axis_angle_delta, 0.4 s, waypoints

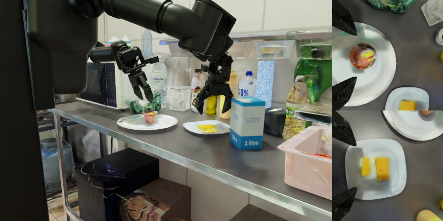R 445 -311 68, 12 21 -97, 88 -48 0, 95. L 360 0 94, 33 -9 -94, -26 -96 0, 95. Camera -396 -883 327, 69 69 -22, 71 -71 0

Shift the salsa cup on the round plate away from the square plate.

right position: 0.0 0.1 -0.1; rotation: 0.39 0.46 0.80 0.1
left position: 1.8 -0.5 -5.5; rotation: 0.56 -0.81 -0.17 0.2
